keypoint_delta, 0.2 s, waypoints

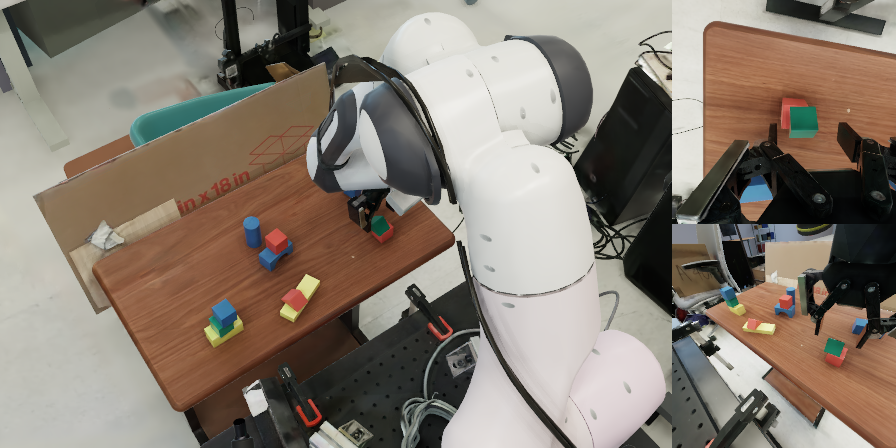R 79 1083 806, 0 100 0, -72 0 -70, 64. Camera 1146, 0 81 59, 100 0 0

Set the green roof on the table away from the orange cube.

R499515503504499503499500496
